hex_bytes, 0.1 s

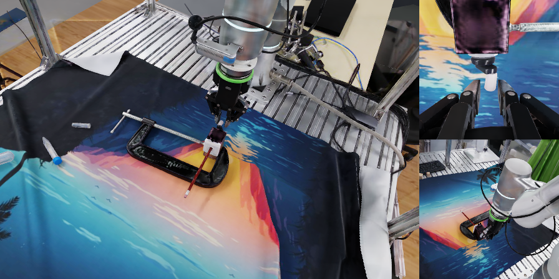R 114 620 540, 1 100 0, -92 1 38, 18. Camera 695, 10 79 60, 99 -12 0

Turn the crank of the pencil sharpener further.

7FC7E37EF800800800CFC
